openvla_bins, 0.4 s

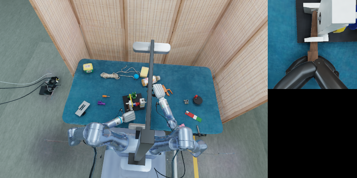R 102 2 1162, -93 0 36, -5 -99 -13, 20, tips -29 100 107, -51 116 132, -52 87 95, -55 85 65, -70 83 53. L -38 221 1323, -2 22 98, 99 -16 6, 19, tips 20 101 112, 44 114 136, 38 76 82, 48 74 63, 62 70 51. Camera 1297, 2 -47 -88

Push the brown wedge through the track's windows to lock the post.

128 128 128 128 128 128 69 128 128 128 128 128 128 128 128 128 128 128 128 128 128 128 127 123 131 128 128 128 0 128 128 128 128 128 128 128 128 128 128 128 128 128 128 128
